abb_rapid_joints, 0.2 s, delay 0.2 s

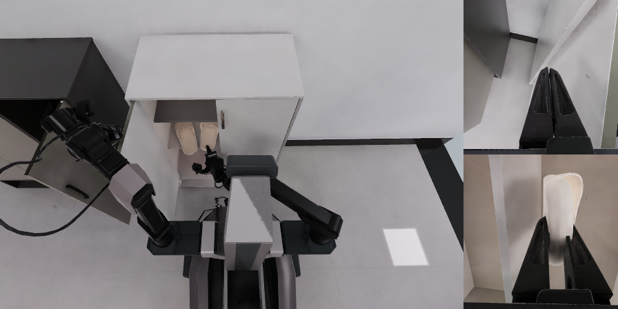R joints 59 167 -99 -65 -39 -90, 402 165 55, 92 36 -14, 14 1 99, 10. L joints 54 85 -123 83 -43 23, 260 428 451, 76 3 -65, 19 -97 17, 0. Camera -166 48 1080, 46 0 -89, -1 -100 0
T_ROB_R: MoveAbsJ [59.4,166.9,-99.2,-65.3,-38.9,-90.1], vmax, fine, tool0;
T_ROB_R: g_MoveTo 10.4;
T_ROB_L: MoveAbsJ [54.1,84.7,-122.8,83.4,-42.7,23.3], vmax, fine, tool0;
T_ROB_L: g_MoveTo 0.0;

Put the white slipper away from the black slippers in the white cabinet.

T_ROB_R: MoveAbsJ [58.7,168.9,-101.9,-65.6,-38.2,-90.1], vmax, fine, tool0;
T_ROB_R: g_MoveTo 0.0;
T_ROB_L: MoveAbsJ [54.1,85.1,-123.3,85.8,-42.8,23.6], vmax, fine, tool0;
